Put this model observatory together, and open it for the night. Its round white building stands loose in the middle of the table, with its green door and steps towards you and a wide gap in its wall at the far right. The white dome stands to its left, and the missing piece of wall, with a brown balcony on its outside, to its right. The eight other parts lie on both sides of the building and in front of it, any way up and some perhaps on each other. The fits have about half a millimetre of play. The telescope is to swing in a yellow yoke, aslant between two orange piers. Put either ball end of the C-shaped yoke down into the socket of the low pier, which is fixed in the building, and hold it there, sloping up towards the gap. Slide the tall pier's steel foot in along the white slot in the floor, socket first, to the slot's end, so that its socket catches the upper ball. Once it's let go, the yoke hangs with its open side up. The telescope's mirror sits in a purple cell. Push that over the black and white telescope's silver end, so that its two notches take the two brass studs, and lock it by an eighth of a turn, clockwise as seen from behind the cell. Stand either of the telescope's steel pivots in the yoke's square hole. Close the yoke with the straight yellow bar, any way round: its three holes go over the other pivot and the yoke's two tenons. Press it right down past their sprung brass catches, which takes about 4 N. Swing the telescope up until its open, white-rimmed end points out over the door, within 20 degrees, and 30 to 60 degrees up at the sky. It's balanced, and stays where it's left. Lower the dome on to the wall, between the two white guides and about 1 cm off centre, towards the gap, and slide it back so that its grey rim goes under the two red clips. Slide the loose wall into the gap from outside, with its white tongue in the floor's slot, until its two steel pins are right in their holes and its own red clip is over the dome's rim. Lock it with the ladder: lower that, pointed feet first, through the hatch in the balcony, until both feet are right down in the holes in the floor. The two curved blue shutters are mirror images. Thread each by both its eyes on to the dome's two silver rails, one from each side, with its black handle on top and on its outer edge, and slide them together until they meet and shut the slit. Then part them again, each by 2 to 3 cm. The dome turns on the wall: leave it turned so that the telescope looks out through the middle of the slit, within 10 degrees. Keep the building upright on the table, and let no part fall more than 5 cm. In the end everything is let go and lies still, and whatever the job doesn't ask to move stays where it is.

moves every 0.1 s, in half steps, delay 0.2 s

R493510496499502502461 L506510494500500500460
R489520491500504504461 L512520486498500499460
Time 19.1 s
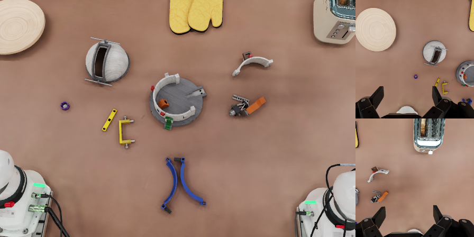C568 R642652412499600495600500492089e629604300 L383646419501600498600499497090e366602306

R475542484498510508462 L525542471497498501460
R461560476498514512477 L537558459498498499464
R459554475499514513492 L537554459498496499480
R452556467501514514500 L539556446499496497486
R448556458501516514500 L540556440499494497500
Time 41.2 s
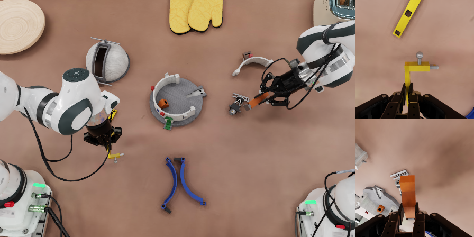C568 R573752373434574486556536425024e621608310 L438758327506596474599498517009e378603297

L487486495
L491484500
L495488502
L500492500
hold
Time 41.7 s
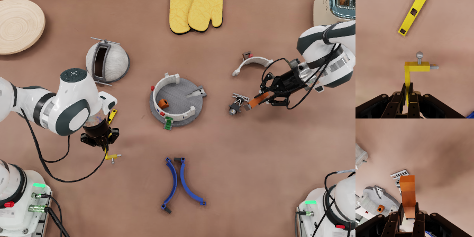C568 R573752373434574486556536425024e621608310 L436758326505596473599499517009e377602295

L505502496
L505504496
L504504497
L503504499
L503504499
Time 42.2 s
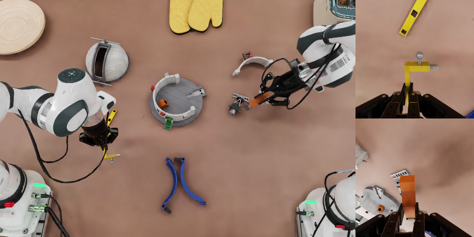C568 R573752373434574486556536425024e621608310 L435756326505597475599499516009e376602292

L503504499
L503504499
L503504499
L503504499
L502504501
L502504501
L504504502
L504502502
L504502505
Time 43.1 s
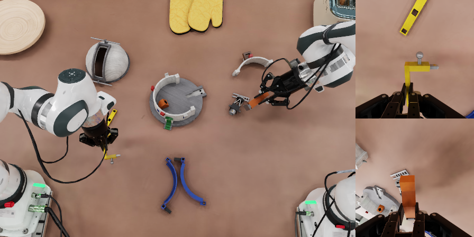C568 R573752373434574486556536425024e621608310 L435756326505597475599499516009e376602292

L504500505
L506498506
L504498505
L505498503
L502500501
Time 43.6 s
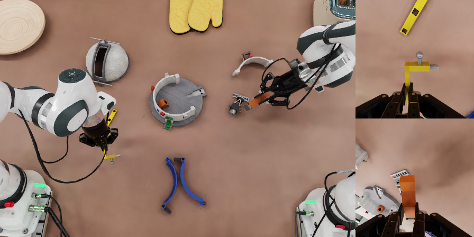C568 R573752373434574486556536425024e621608310 L435757326505596474599499517009e376602293

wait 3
R499498502502496501490 L504498505501506498492
R498496504506494501490 L510496510499508497492
R493492508511484504490 L525494525500518491492
R490490510518478505490 L537490536500526488492
R484486516523468508490 L550488550501536482492
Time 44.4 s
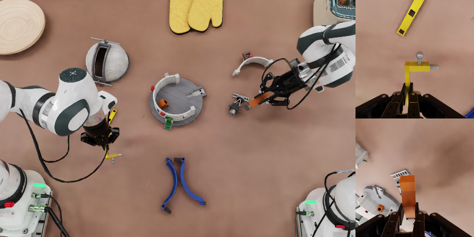C568 R573752373434574486557537426024e621608310 L437756327506597475599498515009e377602294

R479484521528462511490 L557486561500542479492
R476482523530458512490 L561486568500546479492
R476484523530456512490 L562488571501548478492
R476488523530456512490 L562488571501548478492
R476492523528454511490 L562486571501550478492
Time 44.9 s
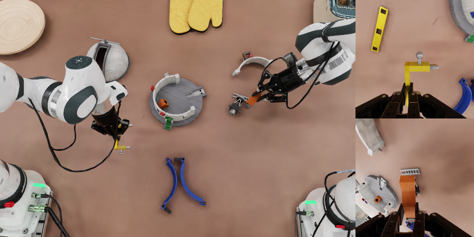C568 R570750375433573487567551446024e621608310 L447753336513596474599484494009e379603300

R478498524528454511490 L560484570503550479492
R478502524527454513490 L560482570503550479492
R478508524527454513490 L561480568503548479492
R477514526527452513490 L561480568504548477492
R478518527527452513490 L561480568505548478492
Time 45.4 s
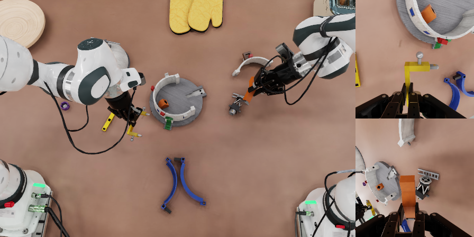C568 R566745378432571486573565477024e620608310 L461750348521594473589470465009e383606311

R477520529527452513490 L560480570506548476492
R476520530527454513490 L562480571506548476492
R475520529527454513490 L563480569508550477492
R476520528527454513490 L563480569508550477492
R476520528527454513490 L565478568509548475492
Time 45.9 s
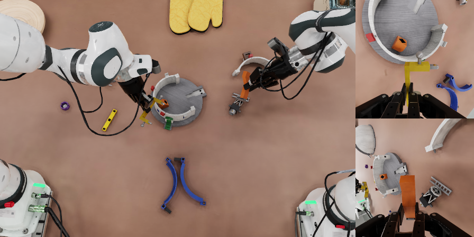C568 R562744381430570484570571508024e620609313 L472747359528591471572460444009e385609320

R476522528526454514490 L565478568509548475492
R477522529526454514490 L565476568510548474492
R477524529528454515490 L566474566512548475492
R477526529528454515490 L569474565513546473492
R476526528528454515490 L567474564513544473492
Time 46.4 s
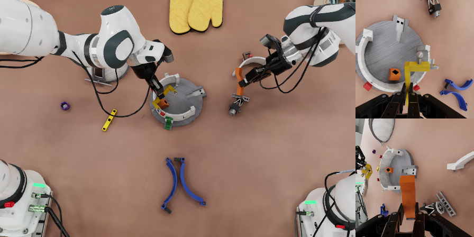C568 R557744385429568481556571543024e619612317 L486744373535588469543455422009e389615331

R476526528528454515490 L565476561512544475492
R476526528528456515490 L553488552510538478492
R476528528528456515490 L544498545508532482492
R478528527528456515490 L529518530505522487492
R478530527528456515490 L517530519502516492492
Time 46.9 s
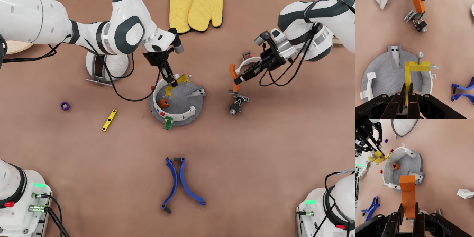C568 R553744389429566478536562570024e618615322 L497742383541585468517458411009e391623340

R478530527528456515490 L509534509500512496492
R477532526530456516490 L505532507502508496492
R477532526529456518490 L504522509504506497492
R477534526529456518490 L502512508504506497492
R479536525529456518490 L502498508504506497492
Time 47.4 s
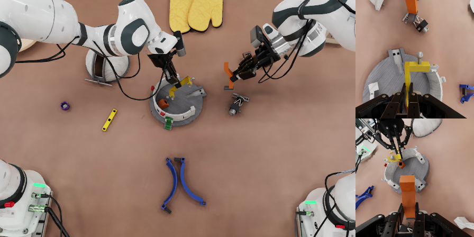C568 R548745392428565476512546588024e617618326 L500750386542584465509458410009e394629346

R479538525529456518490 L503488506504504497492
R479540525529456518490 L502484508504504497492
R480540523529458518490 L503482506504504497492
R480544523527458517490 L502482505504504497492
R482546520526460519490 L502482505504504497492
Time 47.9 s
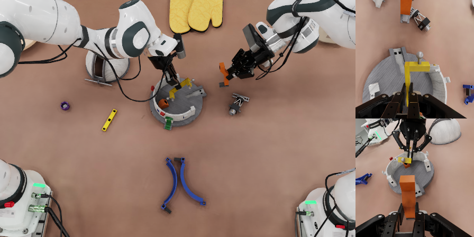C568 R545747395428563473488527596024e617621331 L500753386543584465509458410009e394631348

R480550516521466516490 L500484504
R483552511516472513490 L498488504
R486548508509478509490 L495494502
R488546505504484505490 L496498500
R488544505501488503490 L497500496
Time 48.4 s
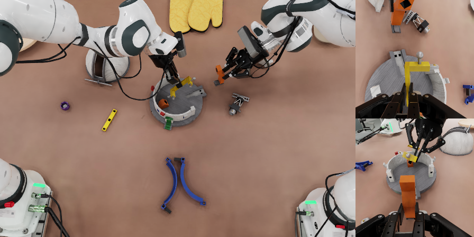C568 R541751398427561470466505594024e616626336 L501751387543584466507459409009e393631348

R489544503499490502490 L497500496
R491542504499492502490 L498500495
R494544503500492500490 L496500495
R493544505498494499490 L496500495
R494540506498494499490 L496500495
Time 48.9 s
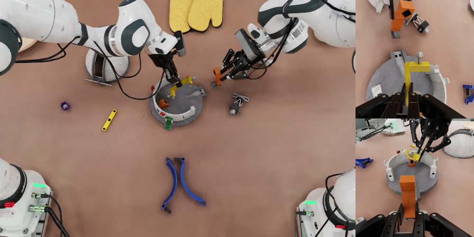C568 R539753397427560469462502593024e616628338 L501751387543584466507460409008e393631348

R496538507 L496500495
R496536507 L496500495
R498534508 L496500495
R499534506 L496500498
R497532505
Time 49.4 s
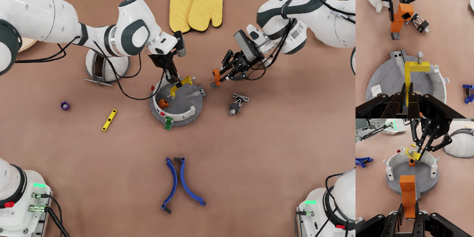C568 R538754397427560469462502592024e616629339 L501751387543584466507459409008e393631348

R496526503
R497516501
R498504499
R501496498
R502490496
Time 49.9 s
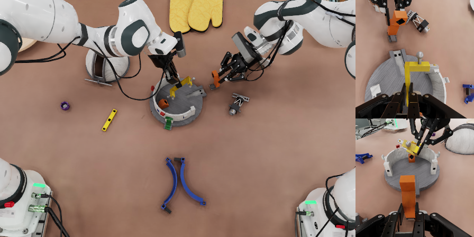C568 R538759398428560467460503592024e615633342 L501751387543584466507459409008e393631348

R503490495
R502490492
R502492492
R502492492
R504492493
R503492495
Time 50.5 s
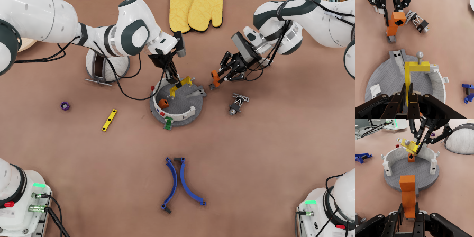C568 R538759399428560467460502591024e615633342 L501751386543584466507459409008e393630348

R503494495
R506496494
R506500494
R504502493
R505502496
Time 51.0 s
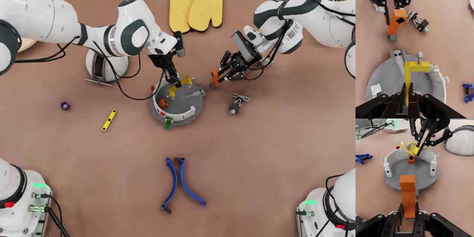C568 R538758399427560466459502591024e615633342 L500751387543584466507459409008e393630348

R503502499
hold
hold
hold
hold
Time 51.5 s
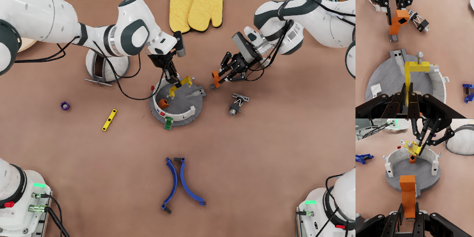C568 R538758398428560466459503591024e615632341 L500751387543584466507459409008e393630348

hold
R497502501 L501504498
R496502500 L501506498
R490502497502498501490 L500514496
R485502494 L500522496
R481502494 L502526496
R481502494 L505528498499500497492
R483502498 L509526500
R483502498 L511526504
R482502499 L515526506
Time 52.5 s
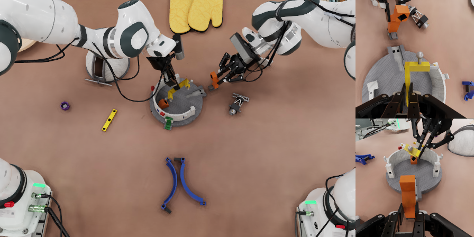C568 R536758396428560465458503591024e614632341 L498753385542584465507459409008e393631348

R480502498 L517524507
R480502498 L517520507
R482502499 L517518507
R484500500 L518516508
R487500502 L518516508
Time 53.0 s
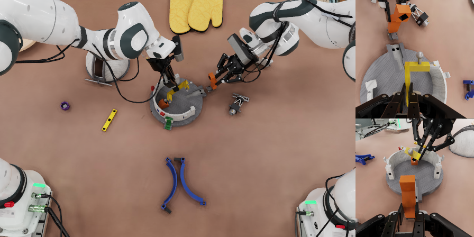C568 R534758395429561465457502590024e614632341 L498755384541584464506458409008e393631349

R489500503 L517514507
R491500504 L514510503
R491500504 L514502503
R492500502 L511496504
R493500501 L510492503
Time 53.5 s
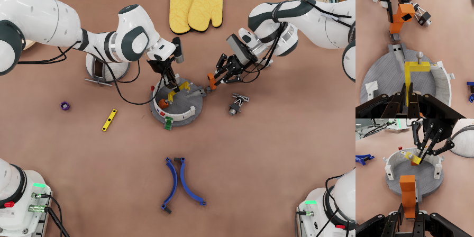C568 R534758395429561465457502590024e613632341 L499757385542584466507459409008e393633350

R497500501 L506492501
L503494499
L499496497
L497498496
L497500496
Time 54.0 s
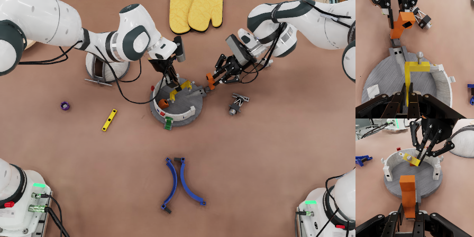C568 R533759395428561466459502591024e613632341 L500757386543583466506460409008e394633350

L497500496
L497500496
L496500498
hold
hold
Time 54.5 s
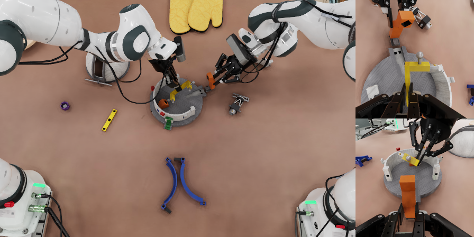C568 R533758396428560466459502591024e613632341 L501757385543583466506459409008e394633350

hold
hold
L497498501
L496498500
L496498500
L496498500
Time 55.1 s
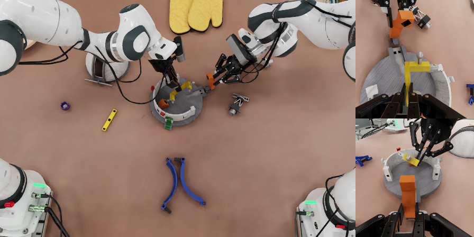C568 R533758396428560466459502591024e613632341 L500757385543583465506459409008e394633350

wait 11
R498500499
hold
R494500499
R492500498
R490500497
R489500496
R487502495
R487502495
R487504495
R485504494
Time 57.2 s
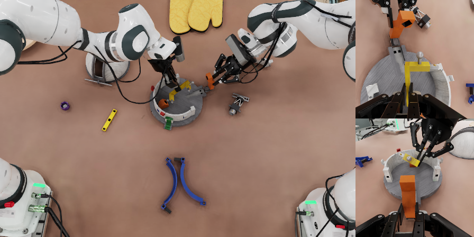C568 R532758395427560466459502591024e613632341 L500756385543583465506459409008e393633350

R484506496
R482506495
R481508494
R479508493
R479510493
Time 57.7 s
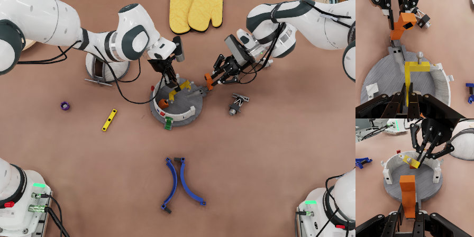C568 R531758394427559466459502591024e613632341 L500756385543583465506459409008e393633350

R481510494
R481512494
R482512495
R482512495
R482512495
